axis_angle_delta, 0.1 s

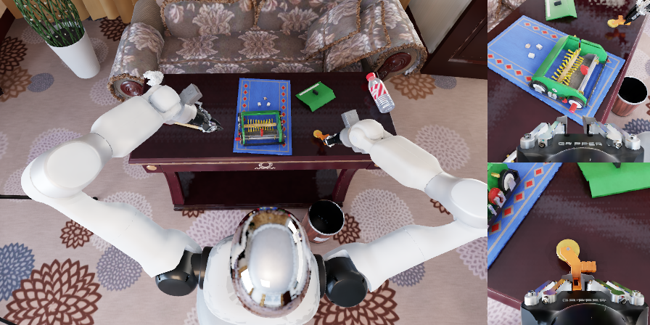R 568 -271 34, 45 21 -87, 42 -91 0, 14. L 517 164 171, 31 -49 -82, -85 -53 0, 23. Camera -84 43 1054, 46 2 -89, 6 -100 1

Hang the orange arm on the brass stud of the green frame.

right position: 0.7 -3.6 0.1; rotation: 0.04 0.00 1.00 7.4; gripper: 0.0
left position: 0.0 0.0 0.0; rotation: 0.88 -0.07 -0.47 0.1; gripper: 2.4
